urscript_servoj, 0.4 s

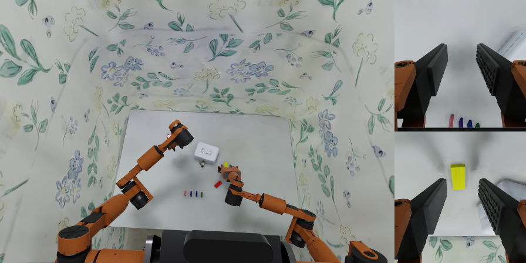R joints 125 -90 15 84 6 -83 73, 472 -76 45, 50 6 -87, -6 100 3, 36. L joints -122 -97 136 -85 -12 109 -69, 533 184 133, 12 5 -99, 36 -93 0, 34. Camera 38 51 1327, 45 3 -89, 6 -100 0
servoj([2.1806, -1.5791, 0.2589, 1.4704, 0.1013, -1.4539, 1.2734]) # right
rq_move(127) # right
servoj([-2.1233, -1.6934, 2.3754, -1.4833, -0.2047, 1.8964, -1.2085]) # left
rq_move(137) # left

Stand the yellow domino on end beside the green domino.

servoj([2.1949, -1.5671, 0.2499, 1.4569, 0.1159, -1.4458, 1.2505]) # right
rq_move(120) # right
rq_move(132) # left
